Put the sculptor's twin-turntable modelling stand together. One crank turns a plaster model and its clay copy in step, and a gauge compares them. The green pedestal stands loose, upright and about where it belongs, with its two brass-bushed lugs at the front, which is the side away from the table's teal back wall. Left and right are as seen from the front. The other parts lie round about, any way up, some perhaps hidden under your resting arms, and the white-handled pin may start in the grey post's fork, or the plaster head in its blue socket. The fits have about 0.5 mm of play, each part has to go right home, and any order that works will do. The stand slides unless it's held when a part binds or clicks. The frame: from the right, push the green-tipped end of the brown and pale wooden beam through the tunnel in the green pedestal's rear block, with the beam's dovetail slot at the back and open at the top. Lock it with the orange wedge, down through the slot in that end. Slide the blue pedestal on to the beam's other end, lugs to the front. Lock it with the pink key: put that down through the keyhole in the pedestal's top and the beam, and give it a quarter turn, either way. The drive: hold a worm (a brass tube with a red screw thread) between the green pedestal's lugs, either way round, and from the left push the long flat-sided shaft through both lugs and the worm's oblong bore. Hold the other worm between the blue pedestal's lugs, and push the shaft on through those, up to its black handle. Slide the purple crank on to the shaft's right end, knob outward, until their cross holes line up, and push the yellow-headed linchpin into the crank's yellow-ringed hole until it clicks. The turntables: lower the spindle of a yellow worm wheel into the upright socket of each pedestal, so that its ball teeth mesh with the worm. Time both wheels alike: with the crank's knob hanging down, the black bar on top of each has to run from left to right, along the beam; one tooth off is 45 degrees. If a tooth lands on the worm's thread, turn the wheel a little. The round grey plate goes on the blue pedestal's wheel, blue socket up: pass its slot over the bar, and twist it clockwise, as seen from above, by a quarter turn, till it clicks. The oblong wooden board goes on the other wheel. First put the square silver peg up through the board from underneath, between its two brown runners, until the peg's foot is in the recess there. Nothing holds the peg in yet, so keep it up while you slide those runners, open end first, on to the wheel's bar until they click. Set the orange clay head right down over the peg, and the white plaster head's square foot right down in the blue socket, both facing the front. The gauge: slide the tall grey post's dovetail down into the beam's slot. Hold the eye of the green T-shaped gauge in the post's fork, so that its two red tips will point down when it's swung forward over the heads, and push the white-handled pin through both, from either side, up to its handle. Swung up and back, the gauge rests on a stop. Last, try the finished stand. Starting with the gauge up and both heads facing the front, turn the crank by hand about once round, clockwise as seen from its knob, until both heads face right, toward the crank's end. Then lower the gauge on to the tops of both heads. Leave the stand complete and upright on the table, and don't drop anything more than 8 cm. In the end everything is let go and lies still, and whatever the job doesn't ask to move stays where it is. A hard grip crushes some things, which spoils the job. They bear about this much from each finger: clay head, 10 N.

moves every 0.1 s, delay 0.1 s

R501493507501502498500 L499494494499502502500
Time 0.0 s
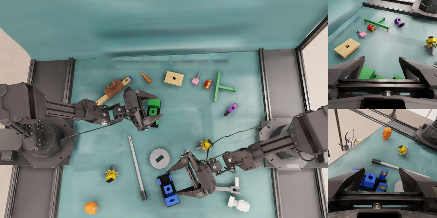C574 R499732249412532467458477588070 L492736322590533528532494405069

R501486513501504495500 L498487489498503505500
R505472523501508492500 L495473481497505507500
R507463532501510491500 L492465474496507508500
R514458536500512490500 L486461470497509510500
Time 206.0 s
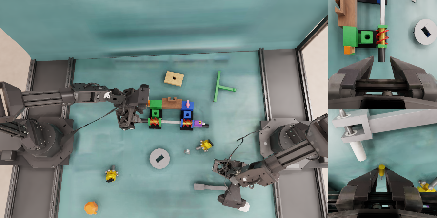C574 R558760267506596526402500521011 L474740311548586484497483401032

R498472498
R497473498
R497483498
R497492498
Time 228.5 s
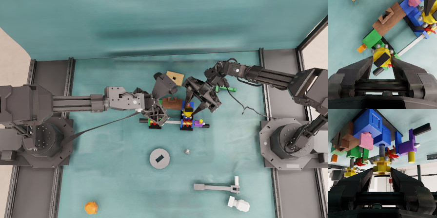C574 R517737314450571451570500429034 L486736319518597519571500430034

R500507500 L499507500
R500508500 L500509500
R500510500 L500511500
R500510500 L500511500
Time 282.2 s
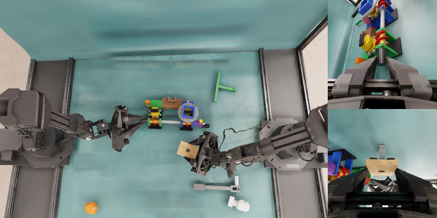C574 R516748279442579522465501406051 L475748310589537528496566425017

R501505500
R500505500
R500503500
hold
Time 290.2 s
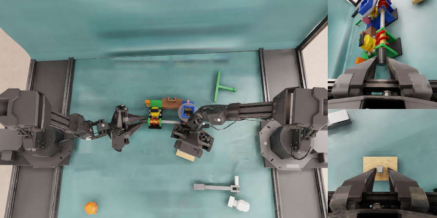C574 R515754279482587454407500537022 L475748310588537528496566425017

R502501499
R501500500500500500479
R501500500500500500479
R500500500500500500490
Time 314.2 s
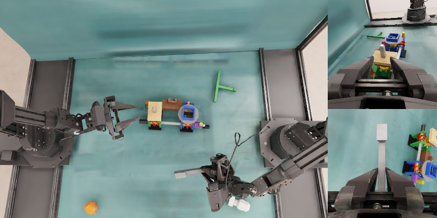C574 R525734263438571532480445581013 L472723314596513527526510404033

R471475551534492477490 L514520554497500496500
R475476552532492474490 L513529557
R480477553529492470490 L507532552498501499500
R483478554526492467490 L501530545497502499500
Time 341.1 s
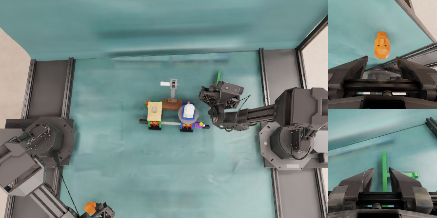C574 R550746348511547588597514480029 L430744227466587537426500432057

L500496497
L500497497
L499498498
hold
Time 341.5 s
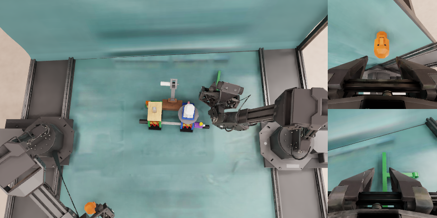C574 R550746348511547588597514480029 L430743226467587537426501433057

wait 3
L500506502
L499511504501500500500
L498514505
L497513507
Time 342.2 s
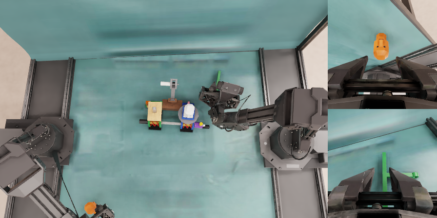C574 R550746348511547588597514480029 L430745226468587537426501433057

L497512507
L496511507
L497512507
L497512507
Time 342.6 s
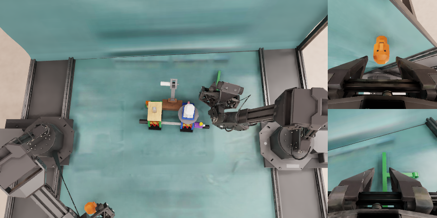C574 R550746348511547588597514480029 L430747226468587537426501433057

L496511506
L497508506501500501495
L497505506501500501495
L498504505501500501495
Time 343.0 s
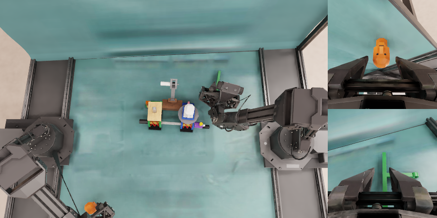C574 R550746348511547588597514480029 L429749227468587537426501433053

L498503505501500501495
L498503504501500501495
L498503504501500501495
L499502504501500501495
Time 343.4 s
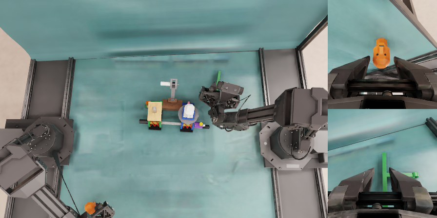C574 R550746348511547588597514480029 L429750227468587537426501433048

L500502503
L500501502
hold
hold
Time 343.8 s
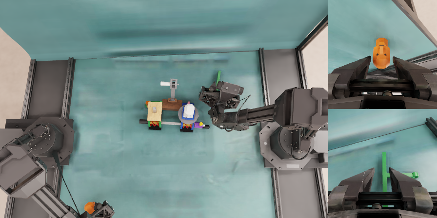C574 R550746348511547588597514480029 L428750228468587538426502433044

hold
hold
hold
L500500500500500500495
L500500501501500500495
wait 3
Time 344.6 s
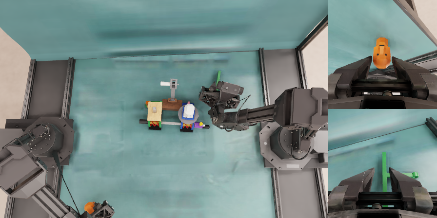C574 R550746348511547588597514480029 L428750228467586538426502433040

hold
L500500499499500500495
L500500500500500500495
L500500499
hold
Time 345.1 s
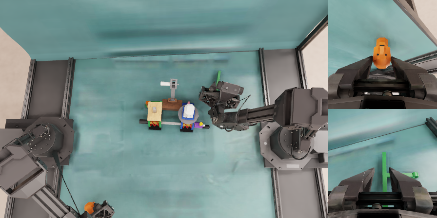C574 R550746348511547588597514480029 L428750228467586538426502433036

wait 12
L501499500499500500495
L501499499499500500495
L501500500
hold
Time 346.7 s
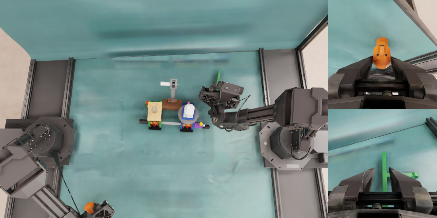C574 R550746348511547588597514480029 L428750228467586539426502433034

hold
L500500500500500500507
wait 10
L500488500
L500477500
L500471500
L500468500
L500478499
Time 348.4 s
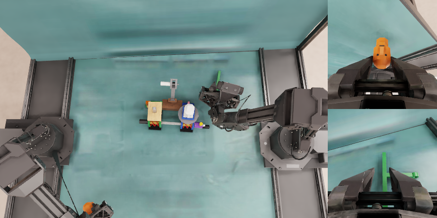C574 R550746348511547588597514480029 L428745228467586539426502433034

L500487499
L500493499
L500494499
L500494499
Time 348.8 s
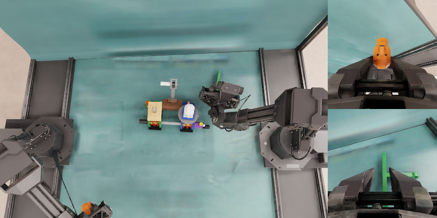C574 R550746348511547588597514480029 L428742228467586539426502433034

L500495499
L500496499
L500497499
hold
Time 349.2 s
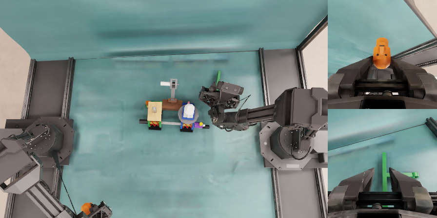C574 R550746348511547588597514480029 L428740228467586539426502433034

hold
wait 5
L510497509499501500500
L519493518497503499500
L532487533496504498500
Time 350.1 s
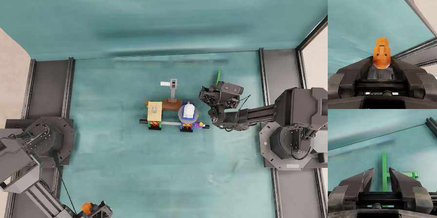C574 R550746348511547588597514480029 L430739229468587538425501434034

L539484545496505498500
L541483553497508498500
L540482557497511497500
L538481558498514497500
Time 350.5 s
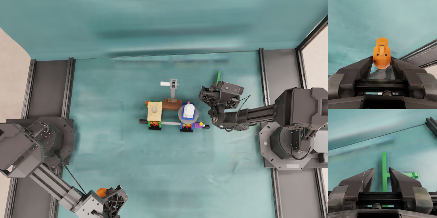C574 R550746348511547588597514480029 L444733243473590534419498441034

L537480558499516496500
L534479559501517496500
L532479560502518496500
L529478561504519497500
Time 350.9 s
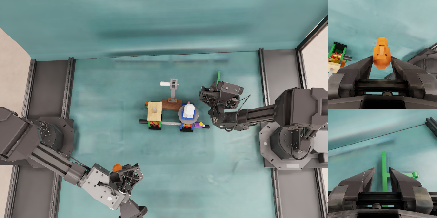C574 R550746348511547588597514480029 L458724262485592535408500460034

L527477562505519498500
L526476563507518498500
L527476563507517498500
L530480563508514499500
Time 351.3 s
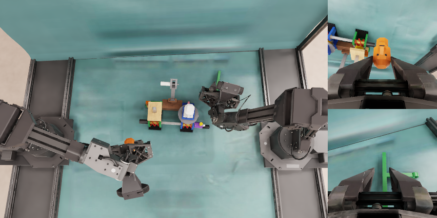C574 R550746348511547588597514480029 L468716283496591541401503483034

L532484563508512500500
L532491557508509501500
L531500551507507502500
L526505540505504502500
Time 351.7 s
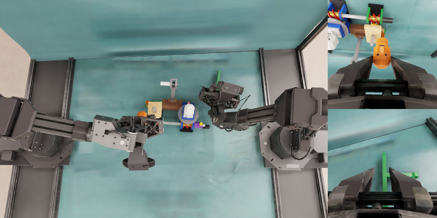C574 R550746348511547588597514480029 L480709306504587549400505499034

L521507533504503503500
L514510522503502503500
L510512514502502502500
L507515507
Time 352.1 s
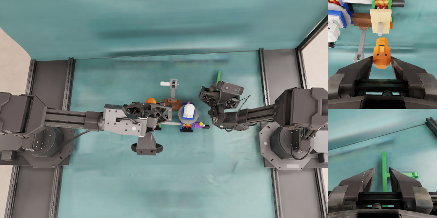C574 R550746348511547588597514480029 L484710314504586551400504502034

L505518504
L502517503
L500515502501500503500
L499512502501500503500
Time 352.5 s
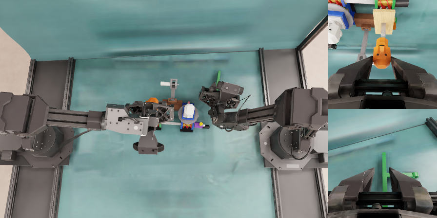C574 R550746348511547588597514480029 L486711314506586551400505503034

L499511502501500503500
L499512502501500503500
L500511502
L500509502
L500505501
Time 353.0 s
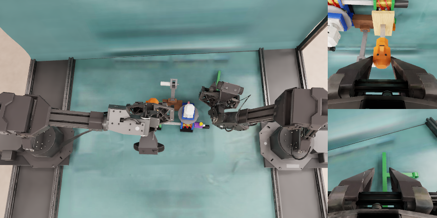C574 R550746348511547588597514480029 L486713315504585552400503504034

L499502501
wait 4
L500502501
L501504501
L501505502
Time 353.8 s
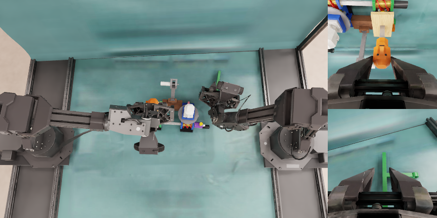C574 R550746348511547588597514480029 L486715315504585552400502503034

L501505502
L500505501
L500505501
L500507500
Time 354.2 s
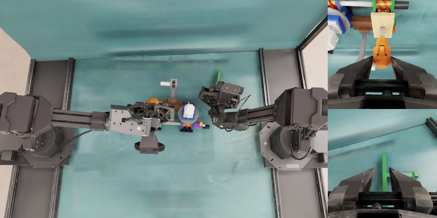C574 R550746348511547588597514480029 L486716315504585552400502503034

L501508500
L501507500
L501504500
hold
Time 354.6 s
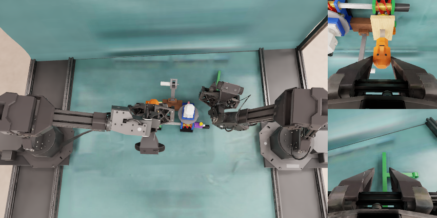C574 R550746348511547588597514480029 L486718315504585552400502503034

hold
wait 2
L500505500
L500510500
L500508500
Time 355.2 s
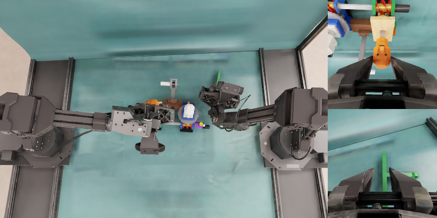C574 R550746348511547588597514480029 L486720315504585552400502503034

L500509500
L500509500
L501509500
L501505500
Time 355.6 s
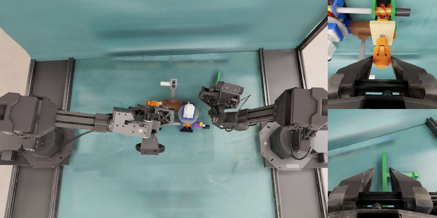C574 R550746348511547588597514480029 L486723315504585552400502503034

L500505500
L500506500
L500508500500499500500
L500506501
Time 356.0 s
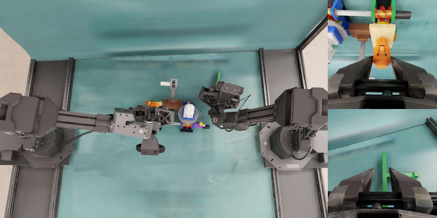C574 R550746348511547588597514480029 L486725315504585552400502503034

L500504500
L500503500
L500502500
L500502500
L500502500
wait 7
L500501500499500500516
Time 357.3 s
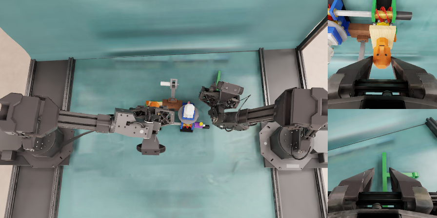C574 R550746348511547588597514480029 L486726316503585552400503503034

L500501500499500500516
L500499499500500500510
L500497499
L500497499
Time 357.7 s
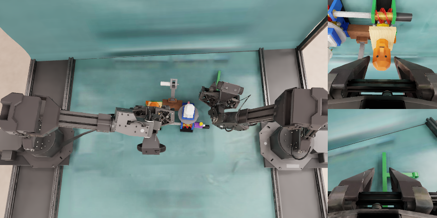C574 R550746348511547588597514480029 L486727316503586552400502502049

L500497499
L501497499
L501497499
L500496491
L501494483
L502487475
L503481471
L504461474500500497495
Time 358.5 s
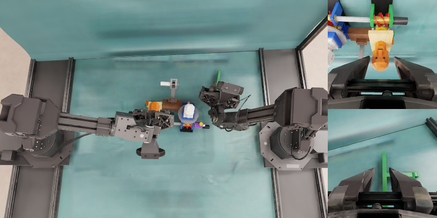C574 R550746348511547588597514480029 L485726311501585552400500502049

L504444479500500497495
L513439504502492483495
L522445528503485470495
L528460551503480459495
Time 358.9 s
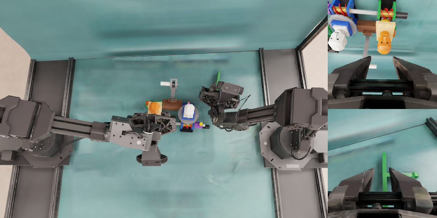C574 R550746348511547588597514480028 L488711307507584554401510497043

L530471566502479454495
L526479569500481454495
L522482565498484454495
L517481558495488455495
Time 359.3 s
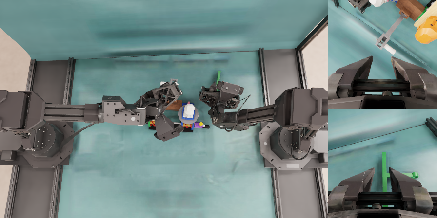C574 R550746348511547588597514480028 L499703328535572560424559473036

L512480552493491456500
L507480543490494458500
L503481537487497460500
L497484528484501463500
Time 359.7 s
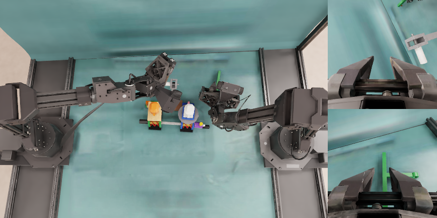C574 R550746348511547588597514480028 L504698346560554559467584456033

L493486520481503465500
L488489511477505468500
L485492504475508471500
L480495496471510474500
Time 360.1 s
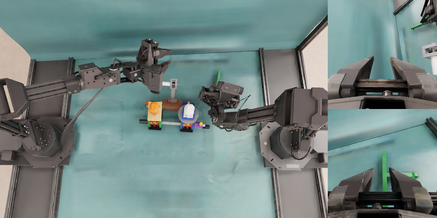C574 R550746348511547588597514480028 L501696353582537543503573432033

L476498490468511477500
L471503481466513483500
L467506475464514485500
L466512469460515489500
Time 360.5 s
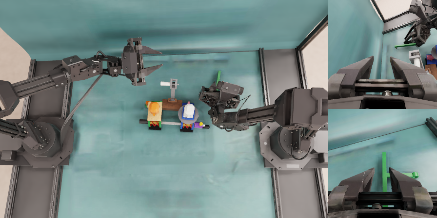C574 R550746348511547588597514480028 L493696349593530521507541409033

L466518464458516491500
L486529472470512495500
L505536482482507497500
L516537491490502499500
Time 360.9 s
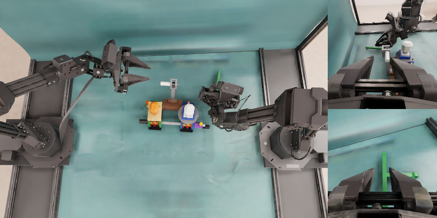C574 R550746348511547588597514480028 L484703340597524495495500400033

L517533493495501500500
L511520496
L505511498
L502505499
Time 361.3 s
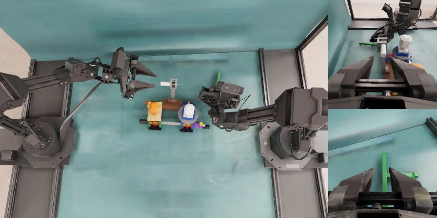C574 R550746348511547588597514480028 L488713338597525492493495400033

L502503499
L502503499
L501502498
L501501498
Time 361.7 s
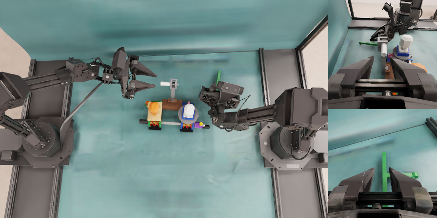C574 R550746348511547588597514480028 L488713338597525492494494400033

hold
hold
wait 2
R500508498 L508502499500500499500
R499516495 L516504498
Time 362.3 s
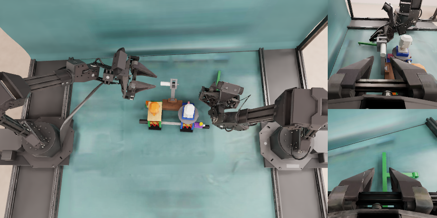C574 R550747348511547588597514480028 L489714338597524492493494400033

R499520493500499499500 L519504498501501498500
R499520493 L520500499502500498500
R499518494 L517498501
R500516495 L515496502
